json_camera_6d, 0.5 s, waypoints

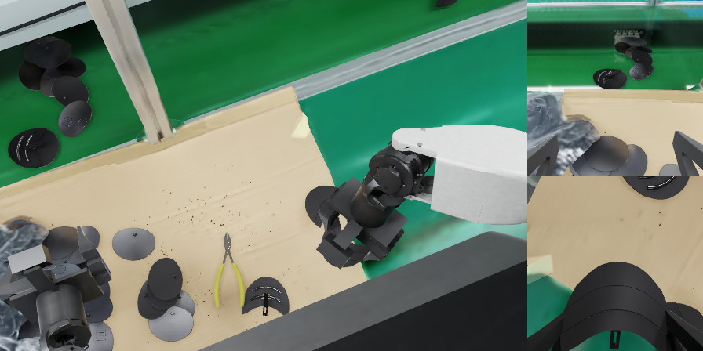R 133 101 945, -22 56 80, -76 -61 22, 70. L -303 101 861, -35 -69 64, 93 -35 13, 89. Camera 989, 0 -33 -94
{"right": {"position": [0.133, 0.101, 0.945], "rotation": [-0.611, 0.559, -0.561, -0.762, -0.608, 0.223], "gripper": 0.070}, "left": {"position": [-0.303, 0.101, 0.861], "rotation": [-0.135, -0.636, -0.760, 0.927, -0.352, 0.130], "gripper": 0.089}}

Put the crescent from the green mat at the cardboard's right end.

{"right": {"position": [0.109, 0.152, 0.933], "rotation": [-0.408, 0.677, -0.613, -0.900, -0.412, 0.144], "gripper": 0.028}, "left": {"position": [-0.303, 0.101, 0.861], "rotation": [-0.135, -0.636, -0.760, 0.927, -0.352, 0.130], "gripper": 0.090}}
